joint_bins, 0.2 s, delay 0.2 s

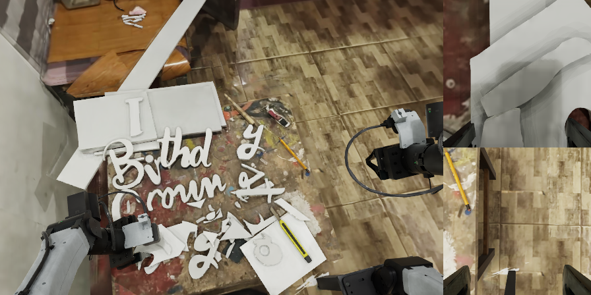R joints -9 66 65 -64 -3 -8, 259 -340 204, 42 0 -91, 0 -100 0, 68. L joints 6 93 46 -47 27 93, 235 260 28, -2 -45 -89, -100 -6 5, 65. Camera 96 83 803, 42 -10 -90, -23 -97 0

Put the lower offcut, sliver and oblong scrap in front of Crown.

128 128 128 128 128 128 176 128 126 132 123 128 128 222
